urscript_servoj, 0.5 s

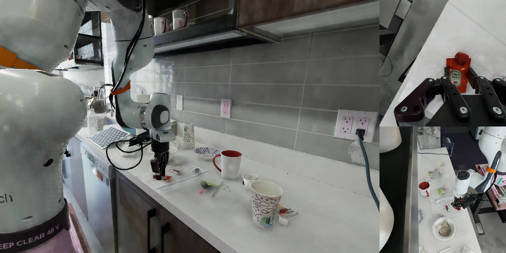R joints 29 23 1 -137 -4 160 88, 429 252 13, 0 0 -100, 82 57 0, 38. Camera 15 -427 396, 63 75 -21, 77 -64 3
servoj([0.5069, 0.4002, 0.0132, -2.3881, -0.0738, 2.7927, 1.5439])
rq_move(146)

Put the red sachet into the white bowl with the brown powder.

servoj([0.5210, 0.3044, 0.0482, -2.2267, -0.0513, 2.5274, 1.5639])
rq_move(178)
